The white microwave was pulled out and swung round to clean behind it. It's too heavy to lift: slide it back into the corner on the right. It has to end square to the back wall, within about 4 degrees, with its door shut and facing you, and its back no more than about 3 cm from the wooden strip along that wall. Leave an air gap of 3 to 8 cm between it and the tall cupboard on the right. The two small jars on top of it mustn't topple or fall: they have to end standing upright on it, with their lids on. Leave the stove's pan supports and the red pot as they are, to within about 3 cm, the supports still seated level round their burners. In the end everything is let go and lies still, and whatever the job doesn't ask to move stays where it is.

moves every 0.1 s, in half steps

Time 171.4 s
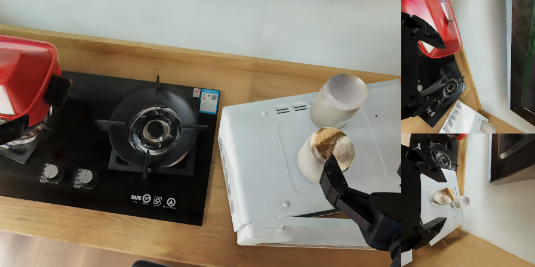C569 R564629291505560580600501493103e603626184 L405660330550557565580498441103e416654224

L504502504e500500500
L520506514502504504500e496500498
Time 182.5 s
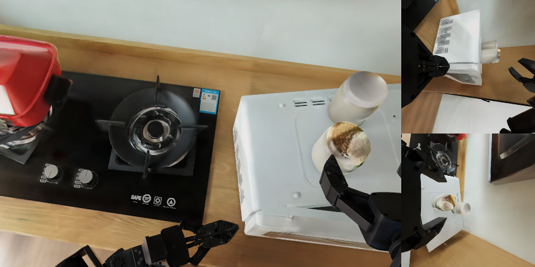C569 R564629291505560580600501493103e603626184 L520694267594518529529501404000e403645198

L493500426498508496500e489482469
L495506468e495492486
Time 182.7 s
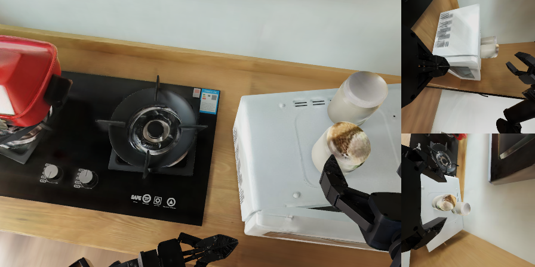C569 R564629291505560580600501493103e603626184 L520693261595517527527500404000e402644195

L497506490
L500504498
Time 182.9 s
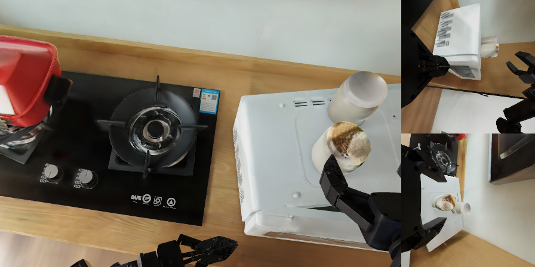C569 R564629291505560580600501493103e603626184 L520694261595517527527500404000e402643195

L500504498
L500504498
L500504498
L500504498
hold
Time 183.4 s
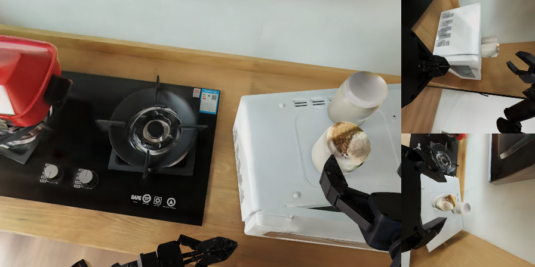C569 R564629291505560580600501493103e603626184 L520694260595517526527500404000e402643195

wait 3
L508500497
L518500496
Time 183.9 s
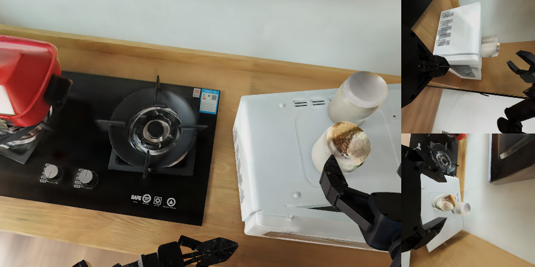C569 R564629291505560580600501493103e603626184 L521694260595518526527500404000e403644195

L526500497
L528500501502502498500
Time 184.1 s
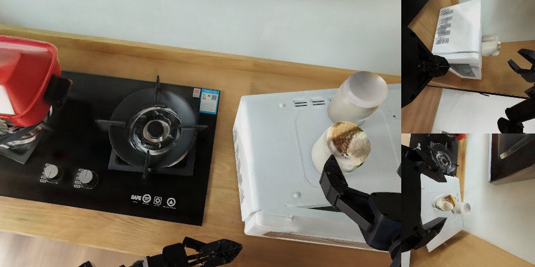C569 R564629291505560580600501493103e603626184 L522694259595518526527500404000e404644195

L530500501
L530498501
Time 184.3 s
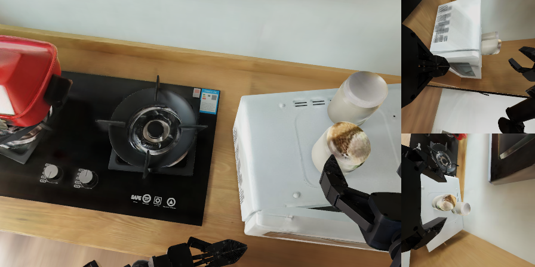C569 R564629291505560580600501493103e603626184 L526695259595517525526500403000e406645196

L530498499
L528500499
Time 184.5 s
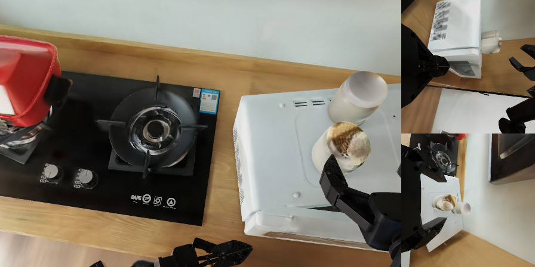C569 R564629291505560580600501493103e603626184 L528695259595517525526500403000e407646196

L528500501e512510515
L528498501e510512519
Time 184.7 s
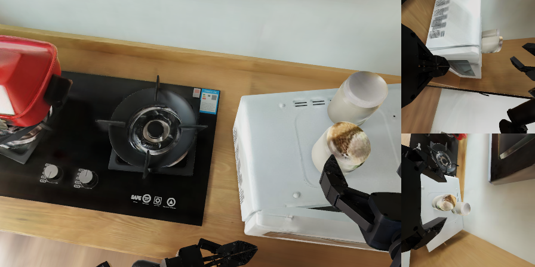C569 R564629291505560580600501493103e603626184 L531695258595517526526500403000e409647197

L528498501
L528502501
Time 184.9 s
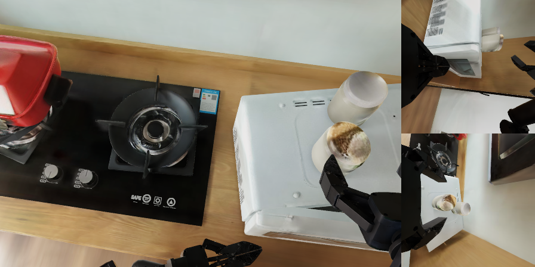C569 R564629291505560580600501493103e603626184 L534695258595517525526500403000e410648198

L530500501
L530498501500500498500
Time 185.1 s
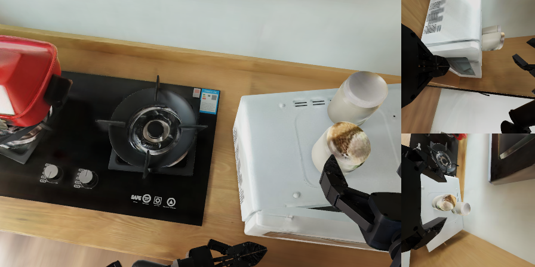C569 R564629291505560580600501493103e603626184 L536696258595517525525500403000e412649198

L528498501e510510521
L528498503502498498500e507512525
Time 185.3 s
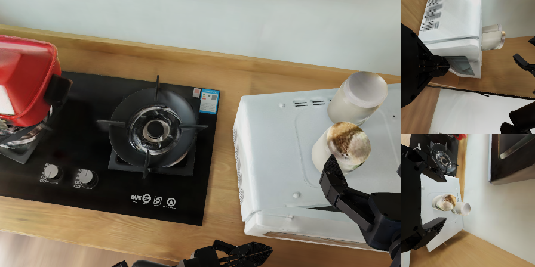C569 R564629291505560580600501493103e603626184 L539696258595516526526500404000e413650200

L528500501
L528500499
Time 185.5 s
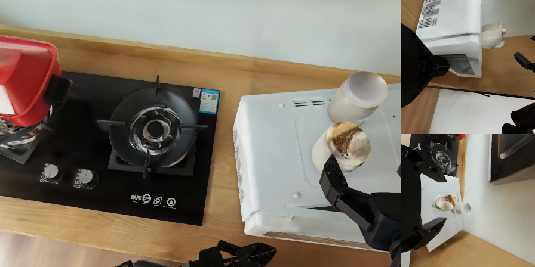C569 R564629291505560580600501493103e603626184 L541696258595516526526500403000e414650201

L530498501500498498500
L530498501
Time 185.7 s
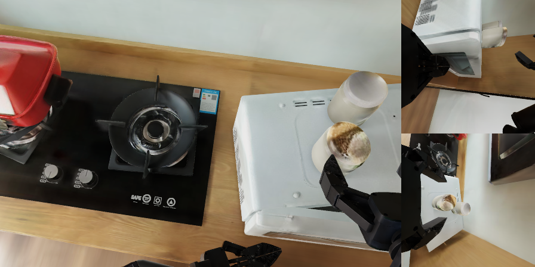C569 R564629291505560580600501493103e603626184 L544696257595516526527500404000e416651202

L530498501500496498500e510510523
L530498503e507510529
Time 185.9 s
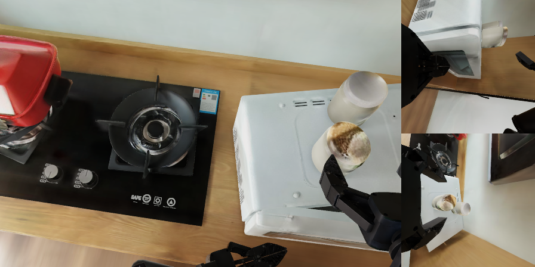C569 R564629291505560580600501493103e603626184 L547696257595515528529500404000e418652203

L528500499502500500500
L526500503502496500500
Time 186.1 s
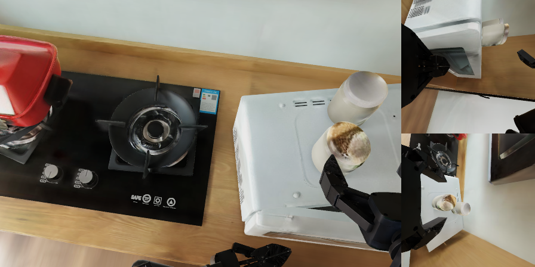C569 R564629291505560580600501493103e603626184 L550697257594515529529500404000e419653205

L530498503
L532498501500496500500e518508518
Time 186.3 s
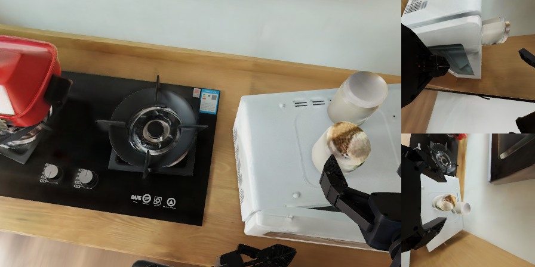C569 R564629291505560580600501493103e603626184 L553697257594515531531500405000e421653205

L530498503500494500500e514508523
L530496499500496498500
